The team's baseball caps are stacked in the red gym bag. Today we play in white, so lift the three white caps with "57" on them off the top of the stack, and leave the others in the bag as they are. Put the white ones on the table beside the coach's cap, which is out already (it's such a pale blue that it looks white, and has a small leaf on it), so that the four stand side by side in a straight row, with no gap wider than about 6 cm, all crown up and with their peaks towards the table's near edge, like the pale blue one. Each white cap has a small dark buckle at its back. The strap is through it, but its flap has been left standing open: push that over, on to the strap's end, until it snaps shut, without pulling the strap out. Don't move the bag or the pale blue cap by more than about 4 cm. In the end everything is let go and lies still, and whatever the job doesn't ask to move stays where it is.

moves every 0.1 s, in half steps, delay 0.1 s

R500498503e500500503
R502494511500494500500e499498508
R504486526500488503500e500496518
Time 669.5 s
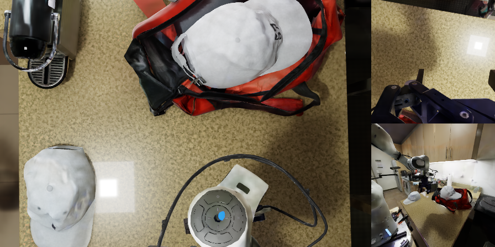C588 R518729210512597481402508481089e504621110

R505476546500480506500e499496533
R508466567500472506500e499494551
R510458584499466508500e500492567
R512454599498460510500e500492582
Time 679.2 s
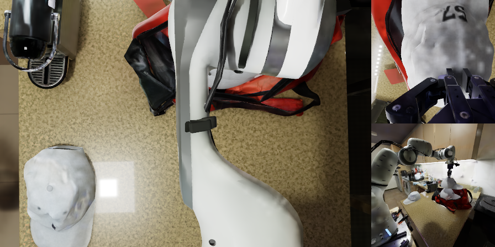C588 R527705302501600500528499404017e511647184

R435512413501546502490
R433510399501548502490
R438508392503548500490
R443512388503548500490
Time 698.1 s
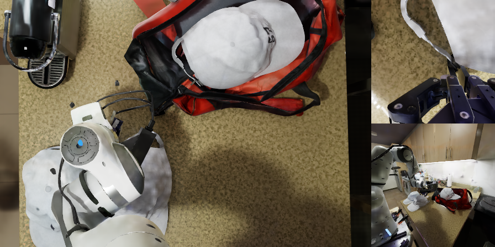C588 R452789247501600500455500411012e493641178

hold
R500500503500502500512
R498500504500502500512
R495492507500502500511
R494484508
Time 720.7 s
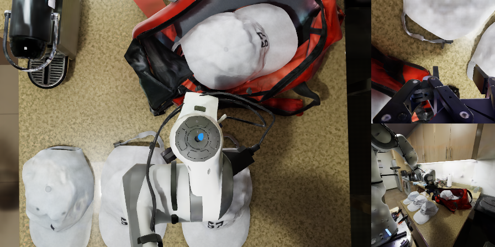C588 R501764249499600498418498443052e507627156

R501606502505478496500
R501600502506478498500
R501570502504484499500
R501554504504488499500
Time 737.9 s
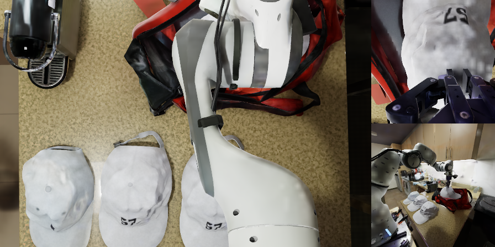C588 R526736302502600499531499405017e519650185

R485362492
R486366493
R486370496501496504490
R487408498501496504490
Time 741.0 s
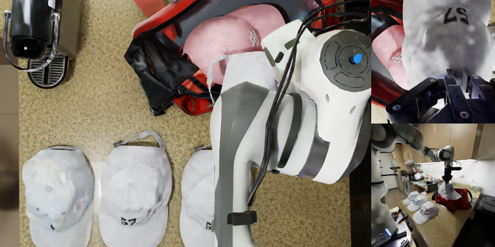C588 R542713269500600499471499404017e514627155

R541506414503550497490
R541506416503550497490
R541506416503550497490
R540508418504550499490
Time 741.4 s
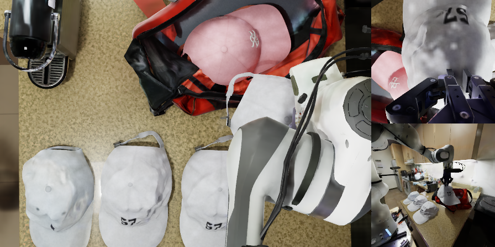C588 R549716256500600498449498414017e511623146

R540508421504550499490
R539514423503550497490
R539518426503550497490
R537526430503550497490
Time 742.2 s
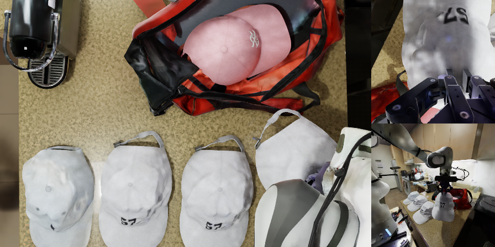C588 R561726231499600498414498449017e506620133

R526560459503550497490
R522566470503550497490
R520570477503548497490
R518576490503548497490
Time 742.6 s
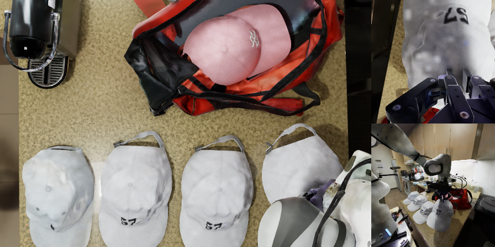C588 R565738223499600499404499473017e507620132

R517582498502548499490
R515590508502534499490
R514596517500520500490
R516598521500510500490
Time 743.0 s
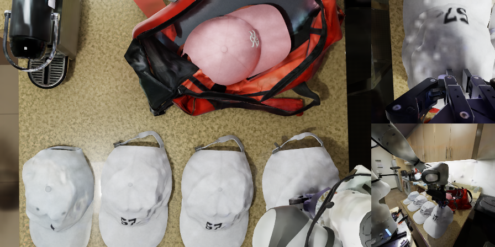C588 R565750219500600500400500494017e509621135

R515584524
R515570524
R515548524
R515530524
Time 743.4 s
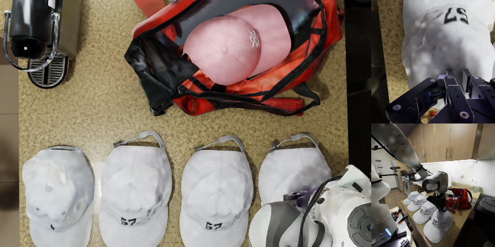C588 R565762218499600500400499497017e515623142

R515514524
R515506524
R514500522500500497536
R514500522500500497536
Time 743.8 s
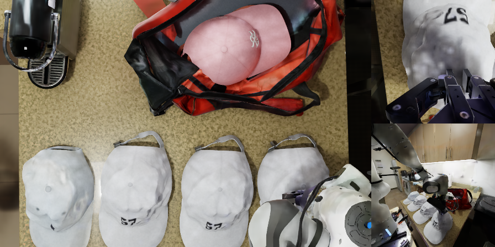C588 R565765218499600500400499497017e516623144

R514500522500500497536
R514500522500500497524
R513502521499500498511
R512504516
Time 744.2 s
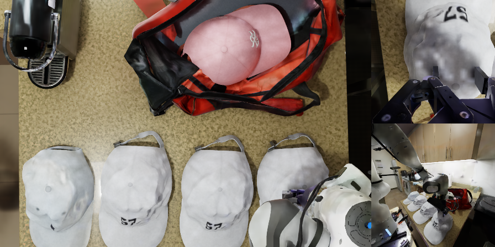C588 R566765219499600501400499497053e517623144

R508506512
R502506506
hold
hold
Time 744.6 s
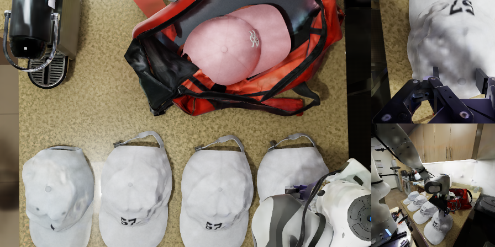C588 R567765222500600500400500497052e518624146

R496496495
R496494495
R496458498499490498500
R494424502499482498500
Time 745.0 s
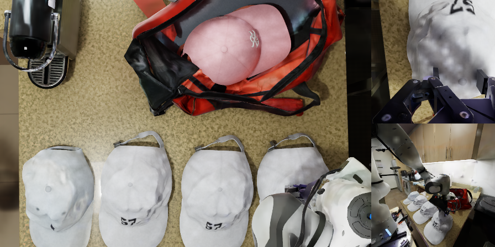C588 R567766222500600500400500497052e518624146

R481418527500472500500
R470426550502464499500
R460446561503462500500
R453470570503460500500
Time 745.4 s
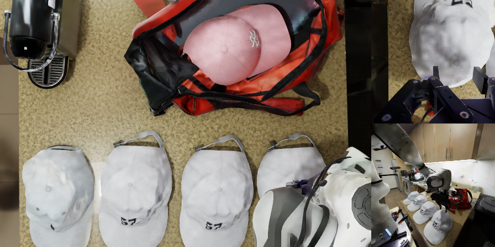C588 R566757227500600499401500485052e515623144

R452486573501458502500
R458496574501460502500
R472504559498470501500
R478508554498474501500
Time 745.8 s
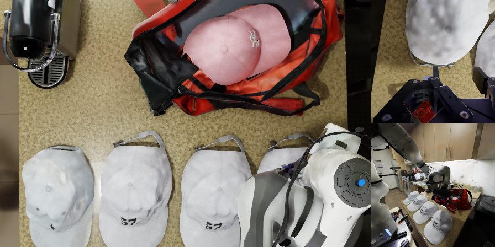C588 R558753237501600500405501468052e514624146

R483510547500476503500
R483508544500476503500
R483506539500478503500
R484504533500482503500
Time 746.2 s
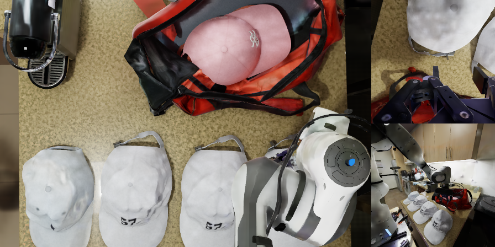C588 R556753243501600500409501458052e516625150

R485502529500484503500
R487502525500486503500
R488502523500486503500
R488504523498486501500
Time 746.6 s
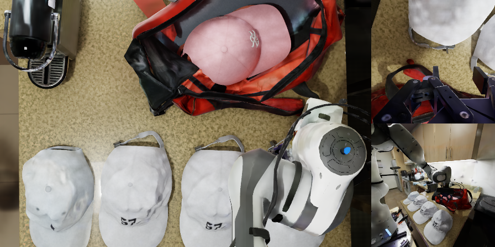C588 R554753247501600500411501453052e516626152

R490504522498486501500
R490504516500490503500
R494504511500492503500
R495504507500494503500
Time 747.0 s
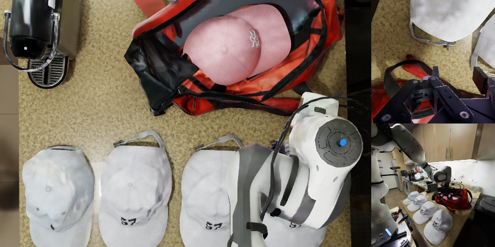C588 R553753249501600499413501450052e517627154

R497502505500494503500
R497502505501494502500
R497502505
R497502503
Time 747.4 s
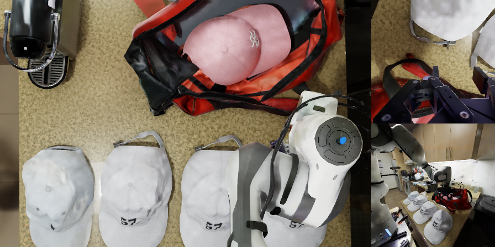C588 R553754250501600499414501449052e517627154

hold
hold
hold
hold
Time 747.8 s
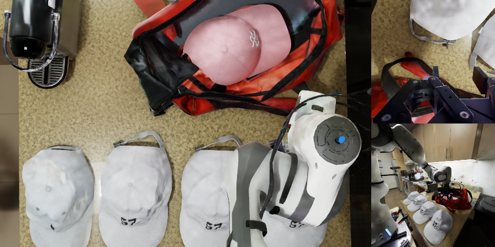C588 R552754250501600499415500448052e517627154

hold
hold
hold
R494530502501494502500
R491558502501490502500
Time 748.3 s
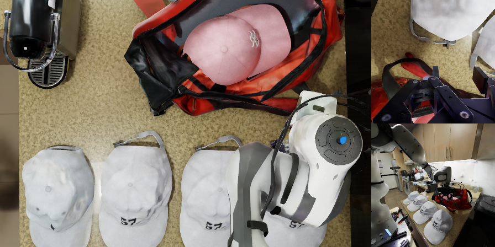C588 R553754250501600499415500448052e517627155

R489586499501484502500
R486602496500482500500
R488608492500480500500
R488604492499480498500
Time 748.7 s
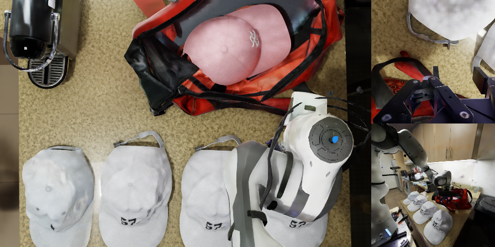C588 R551765251499600500419499442052e520630160

R491600492500480497500
R493594492499480496500
R496566493499484496500
R499552493499488496500
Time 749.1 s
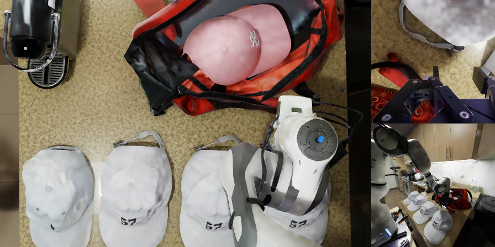C588 R550780250498600500424499435052e525636167

R503540495500494494500
R506532498500496494500
R507532496500496494500
R508526493500498494500
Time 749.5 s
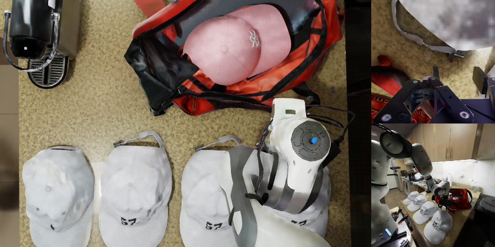C588 R549786250498600500426498433052e527639170

R506522492499498493500
R508514488498498494500
R508508485498498494500
R508502485500498494500
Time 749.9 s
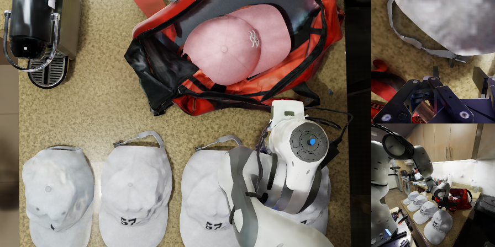C588 R549789249498600500426498433052e528640172

R508500485500498494500
R505500485500496494477
R504502483499496496477
R502502485499496496479
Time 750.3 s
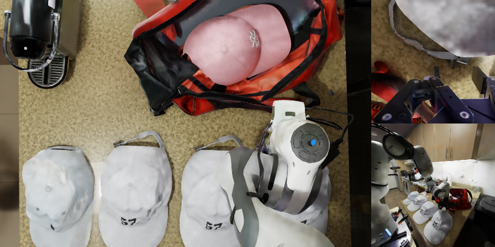C588 R550789249498600500426499433042e528640172

R502502485
R502502485
R502500485
R501498489
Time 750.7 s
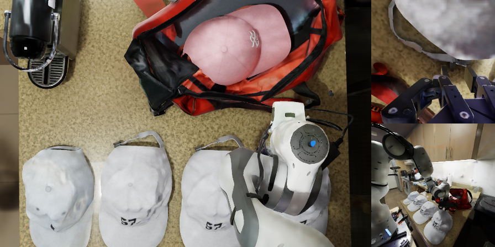C588 R550790248498600500427499432029e528640172

R498494494
R499492498
R500490500
R502490499
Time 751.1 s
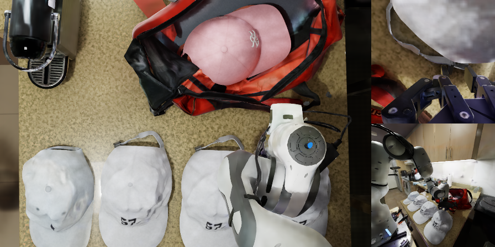C588 R550791247499600500427499431029e528640172

R500490494499488498500
R498492489499474498500
R497496484500462500500
R498498483498456501500
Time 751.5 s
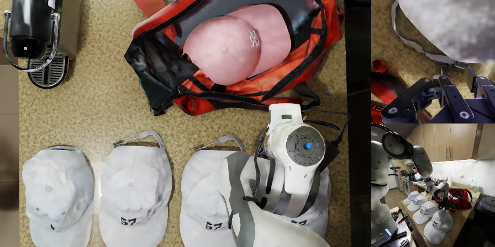C588 R550789247501600500432501426029e527640171

R501498489500468503500
R505498493500482503500
R506500498500492503500
R506500500
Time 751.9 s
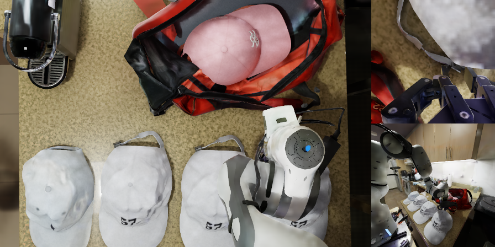C588 R551789246501600499444500417029e527639171

R504500502
R504500502
R504500502501498504492
R504500502501498504492
R503500503501498504492
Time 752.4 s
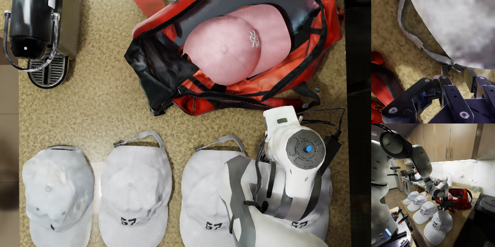C588 R551789245502600499445500416025e527639170

hold
hold
hold
R497504503
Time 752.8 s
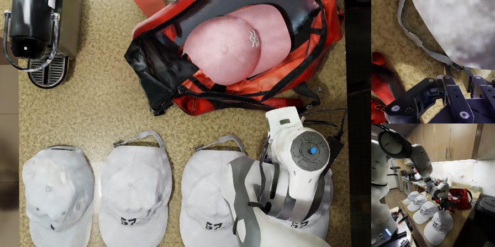C588 R552789245500600500446500416020e529639170

R497504503
R498504501
hold
R500504500499494498500
R500504500499486498500
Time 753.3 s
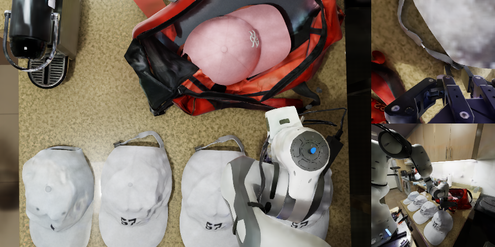C588 R551789245500600500446500416020e529639170

R502504499499482498500
R502504499499480498500
R503504497499484498500
R503504497500490500500
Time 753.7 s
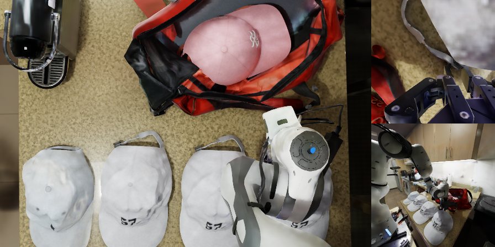C588 R551789245500600500453500412020e529639170

R503504497500494500490
R503504497500496500490
R503504497499498498491
R500504497
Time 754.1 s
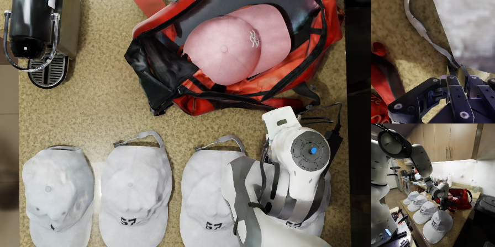C588 R552789245500600501456500410012e529639169

R500504497
R500504497
R502504499
hold
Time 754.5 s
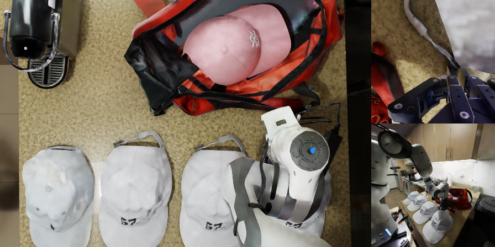C588 R552789245500600500457500410011e529639169

hold
hold
hold
hold
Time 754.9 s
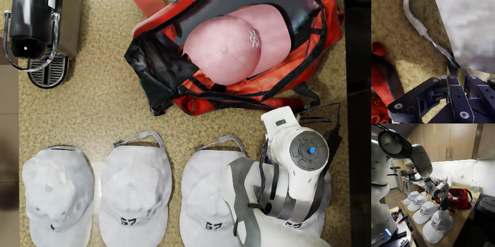C588 R552789245501600500456500410011e529639169

hold
hold
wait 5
R500502500498500501512
R500500503498500501512
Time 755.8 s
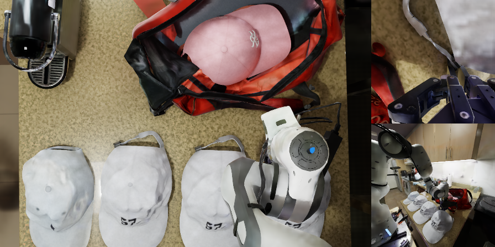C588 R552789245501600500456500410011e529639169

R497492505500500500511
R495480512
R492446515
R488416516
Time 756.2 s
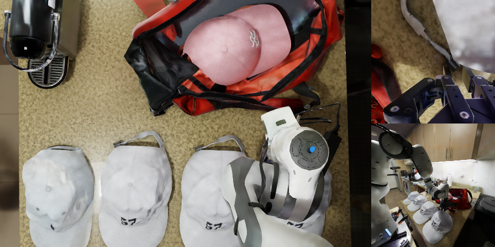C588 R552790245500600499456499410023e529639169

R485372513
R485336507
R484358500504500502540
R485350495504498502540
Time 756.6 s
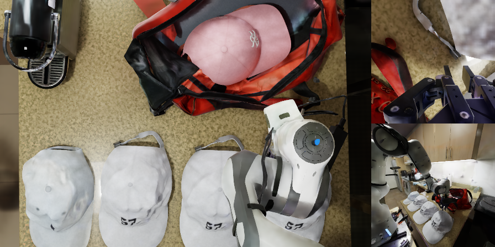C588 R552778248501600498455499411024e526635165

R484350490503496503540
R482340489503496503540
R482328492505496503538
R483334496505496503525
